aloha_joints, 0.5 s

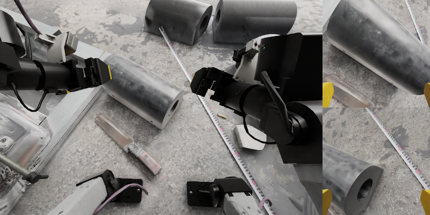R joints 4 54 57 -49 -9 23, 270 -125 240, 67 22 -71, -11 -92 -38, 94. L joints 24 72 74 -67 31 10, 285 208 245, 53 -32 -79, 0 -92 38, 94. Camera 57 4 559, 42 3 -91, 4 -100 -2
[0.410, 1.263, 1.283, -1.172, 0.538, 0.183, 1.00, 0.077, 0.946, 0.989, -0.847, -0.159, 0.402, 1.00]

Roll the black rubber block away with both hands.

[0.543, 1.266, 0.976, -0.899, 0.983, 0.132, 1.00, 0.333, 0.724, 0.512, -0.303, -0.055, 0.937, 1.00]
